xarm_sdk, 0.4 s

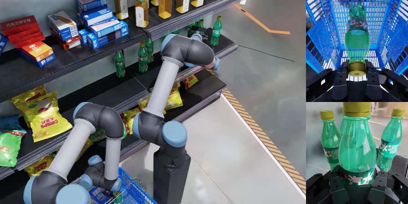R 569 -966 782, 54 -75 -38, -81 -58 0, 55. L 163 37 225, -59 -9 -80, 14 -99 1, 29. Camera -455 218 1801, 53 -40 -75, -60 -80 0
right.set_servo_cartesian([569.5, -965.6, 781.6, -180.0, -67.7, -54.3])
right.set_gripper_position(550)
left.set_servo_cartesian([162.9, 36.8, 224.6, 179.6, 36.7, 7.7])
left.set_gripper_position(289)

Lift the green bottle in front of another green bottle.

right.set_servo_cartesian([568.8, -966.4, 785.1, -179.9, -68.0, -54.5])
right.set_gripper_position(150)
left.set_servo_cartesian([161.9, 38.1, 224.8, 180.0, 36.9, 8.0])
left.set_gripper_position(0)
